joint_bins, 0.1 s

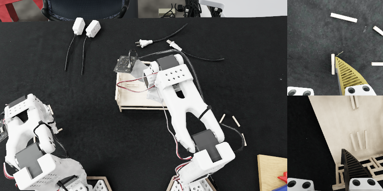R joints -18 4 -4 83 -37, 214 -46 90, 11 4 -99, 93 -35 9, 12. L joints -35 -2 31 62 -2, 152 218 25, -2 -1 -100, 87 49 -2, 2. Camera -10 -7 545, 43 -1 -90, -1 -100 0

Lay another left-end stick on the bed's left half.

130 103 155 128 93 26 148 112 134 134 143 0
